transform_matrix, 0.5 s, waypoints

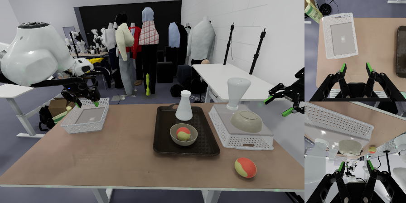R 477 -532 175, -8 73 -68, -96 -23 -13, 78. L 504 284 200, 36 1 -93, 4 -100 0, 75. Camera -15 -42 496, 88 5 -48, 3 -100 -5
right matrix: 0.250 -0.964 -0.084 0.477 -0.646 -0.231 0.727 -0.532 -0.721 -0.128 -0.681 0.175; gripper: 0.078
left matrix: 0.933 0.038 0.358 0.504 0.035 -0.999 0.013 0.284 0.359 0.001 -0.933 0.200; gripper: 0.075

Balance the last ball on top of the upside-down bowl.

right matrix: 0.531 -0.837 -0.132 0.387 -0.691 -0.518 0.505 -0.476 -0.491 -0.177 -0.853 0.157
left matrix: 0.932 0.040 0.360 0.504 0.037 -0.999 0.015 0.284 0.360 -0.001 -0.933 0.200; gripper: 0.074
